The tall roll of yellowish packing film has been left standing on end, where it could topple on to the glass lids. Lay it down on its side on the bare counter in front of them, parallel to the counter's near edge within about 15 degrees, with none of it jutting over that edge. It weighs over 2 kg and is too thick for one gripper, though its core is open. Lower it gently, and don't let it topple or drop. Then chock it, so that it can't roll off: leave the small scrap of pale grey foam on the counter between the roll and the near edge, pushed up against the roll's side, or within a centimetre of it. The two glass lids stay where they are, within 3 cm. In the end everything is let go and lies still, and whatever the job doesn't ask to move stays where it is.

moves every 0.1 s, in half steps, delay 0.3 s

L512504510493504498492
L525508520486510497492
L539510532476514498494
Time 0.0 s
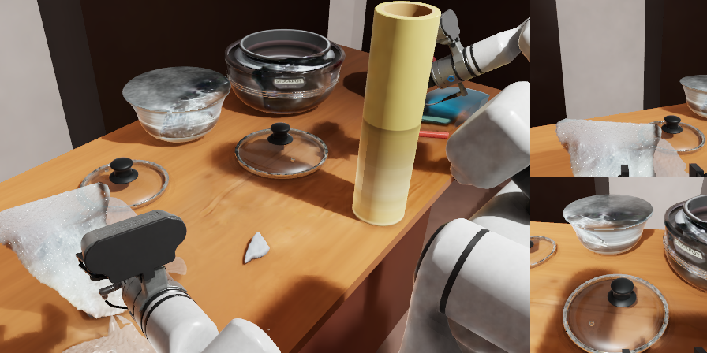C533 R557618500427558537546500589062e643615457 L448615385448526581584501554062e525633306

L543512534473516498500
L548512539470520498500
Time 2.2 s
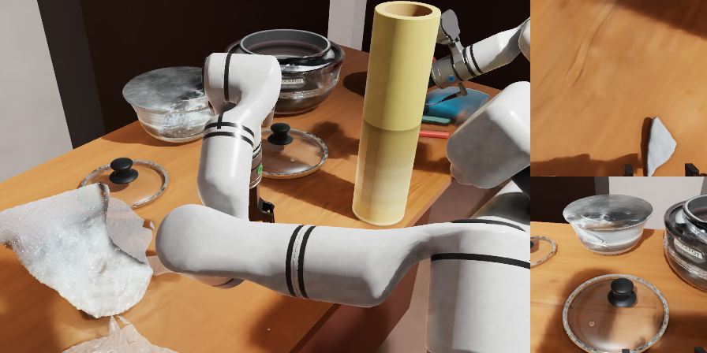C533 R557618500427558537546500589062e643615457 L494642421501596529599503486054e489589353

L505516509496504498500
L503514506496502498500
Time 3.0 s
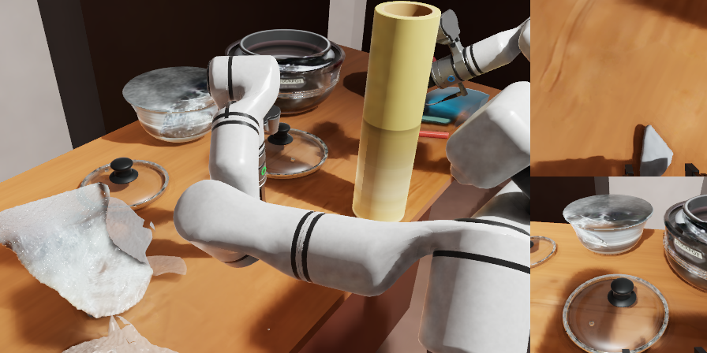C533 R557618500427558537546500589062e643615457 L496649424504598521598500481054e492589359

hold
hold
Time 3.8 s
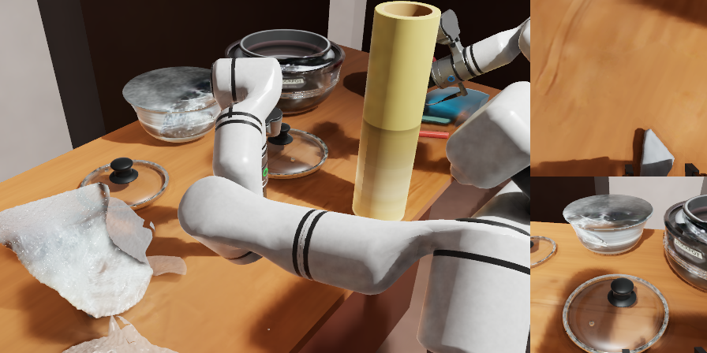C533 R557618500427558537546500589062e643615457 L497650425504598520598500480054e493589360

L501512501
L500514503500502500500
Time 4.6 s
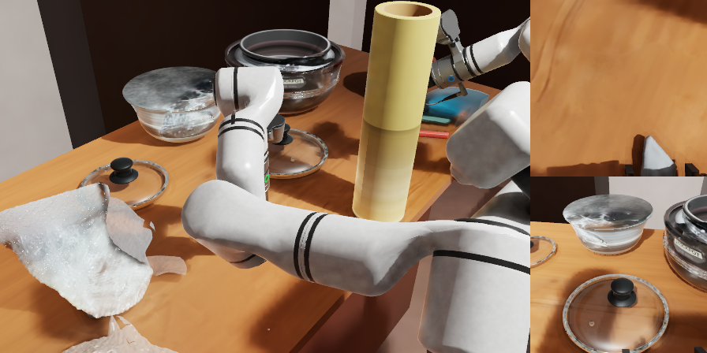C533 R557618500427558537546500589062e643615457 L497654427504598521598501478054e494591361

L500510497
L500510500
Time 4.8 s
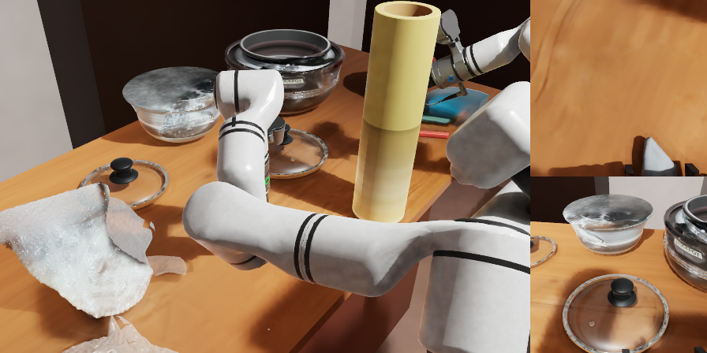C533 R557618500427558537546500589062e643615457 L498655427504598521598501478054e494592361

L501510499
L501510499
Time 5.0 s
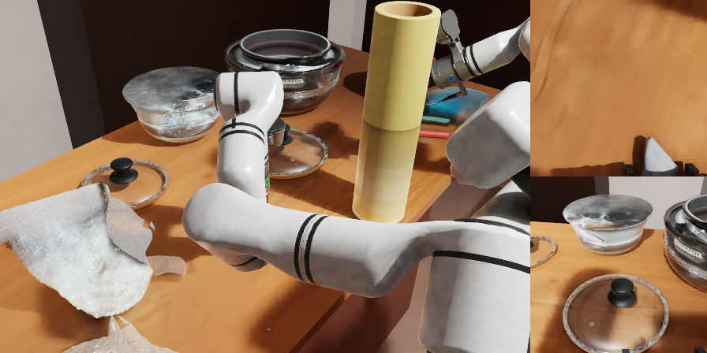C533 R557618500427558537546500589062e643615457 L498656427504598521598501478054e494592361

L500508497
L500500500
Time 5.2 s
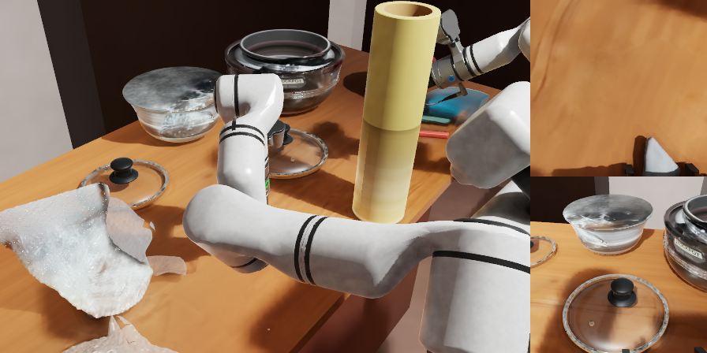C533 R557618500427558537546500589062e643615457 L498656427504598521598501478054e494593360

hold
L500498500
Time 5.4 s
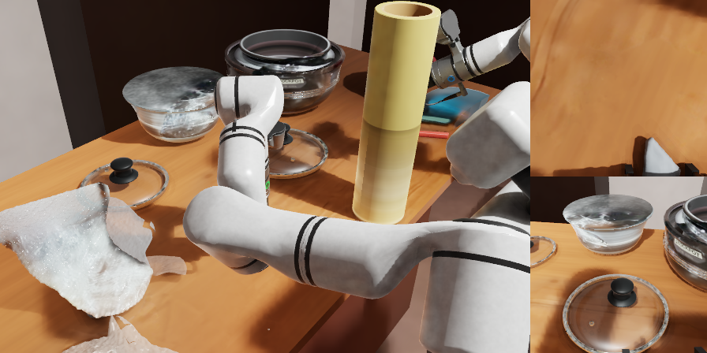C533 R557618500427558537546500589062e643615457 L498657427504598521598501478054e494593360

hold
hold
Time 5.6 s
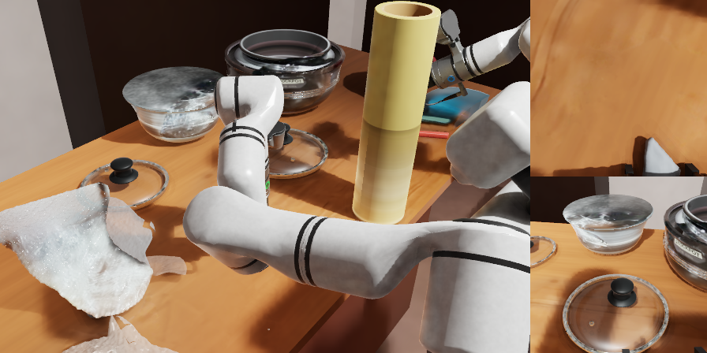C533 R557618500427558537546500589062e643615457 L498657427504598520598501478054e494593360

hold
hold
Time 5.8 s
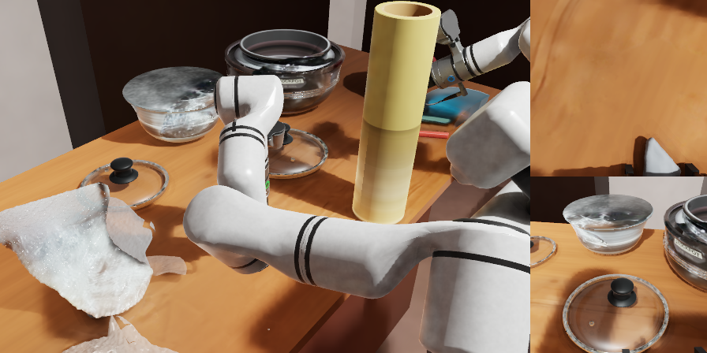C533 R557618500427558537546500589062e643615457 L498656427504598520598501478054e494593360

L501500499500500500468
L501500499500500500468
L500500500500500500479
L499500499500500500492
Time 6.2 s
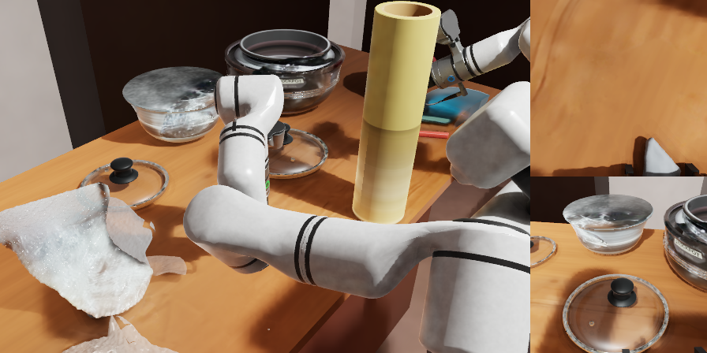C533 R557618500427558537546500589062e643615457 L498656427504598520598501478043e494593361

L499500499500500500492
L500500500500500500492
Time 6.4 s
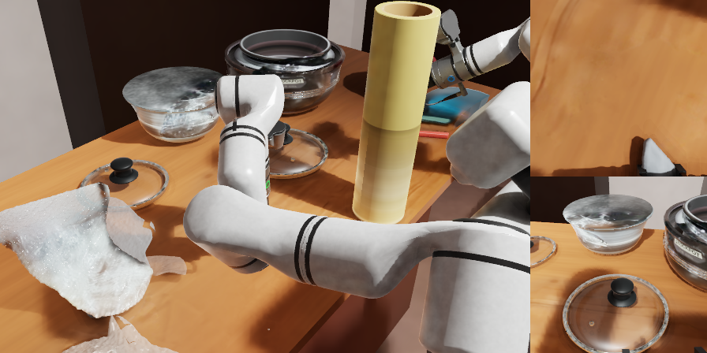C533 R557618500427558537546500589062e643615457 L498656427504598520598501478030e494593360

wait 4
L509482497500504500490
L518462496500508500490
L541458494501516501490
L558466489501522501490
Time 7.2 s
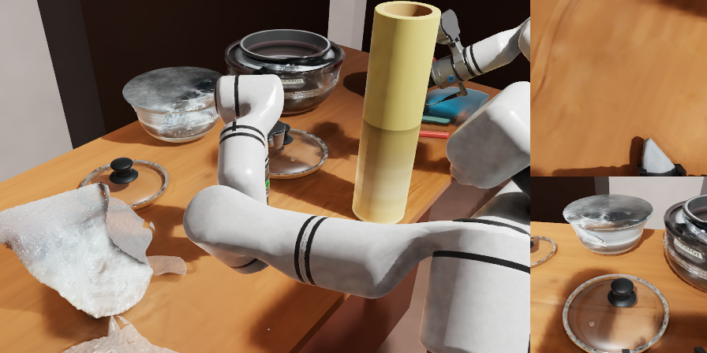C533 R557618500427558537546500589062e643615457 L498656426504598520597500477030e494592361

L553478489500522500490
L554488490500522500490
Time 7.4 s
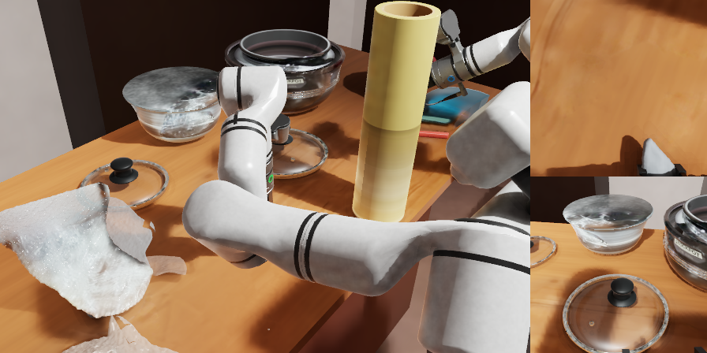C533 R557618500427558537546500589062e643615457 L502651426505598520596501473030e494591361

L565494488500526500490
L560496490500522500490
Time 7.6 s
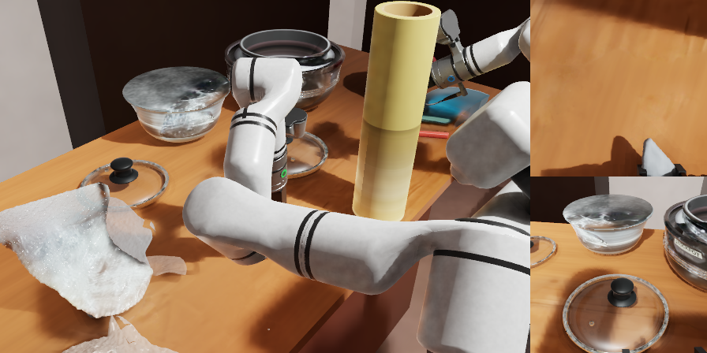C533 R557618500427558537546500589062e643615457 L508649424507598520594500465030e494590362

L558500489500522500490
L564504486500524500490
